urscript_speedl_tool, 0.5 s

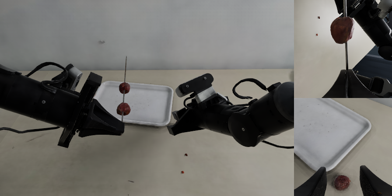R 93 383 413, -37 56 74, 85 -12 51, 41. L -58 282 266, 86 50 4, 50 -86 3, 2. Camera 459, -1 63 77, 100 1 0

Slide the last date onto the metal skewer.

speedl(in_tool([-0.014, 0.002, -0.002, -0.03, -0.06, 0.13]), a=5) # right
rq_move(147) # right
speedl(in_tool([0.000, 0.000, 0.000, 0.00, 0.00, 0.00]), a=5) # left
rq_move(255) # left
